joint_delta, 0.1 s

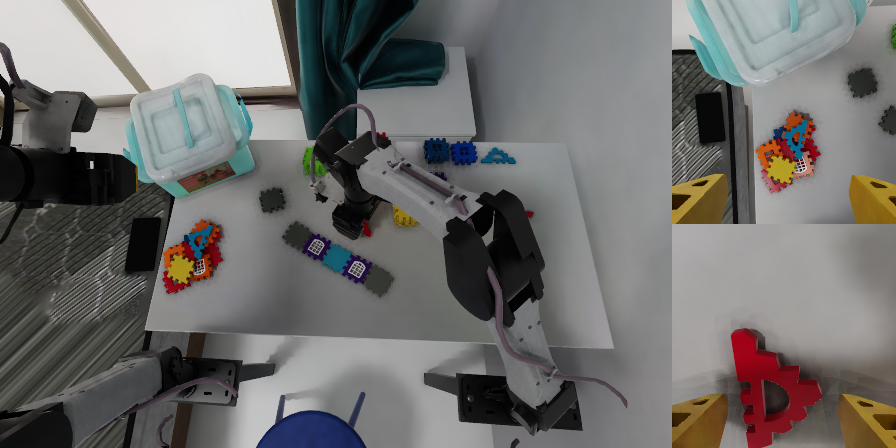R joints 41 136 111 -66 0 -21, 341 -10 19, 0 0 -100, 88 -47 0, 56. L joints 12 75 96 -83 6 11, 271 347 309, 47 -1 -88, -2 -100 0, 60. Camera 54 -5 719, 36 6 -93, 6 -100 -4

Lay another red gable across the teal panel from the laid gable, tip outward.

R499472542455500498501 L500500500500500500501
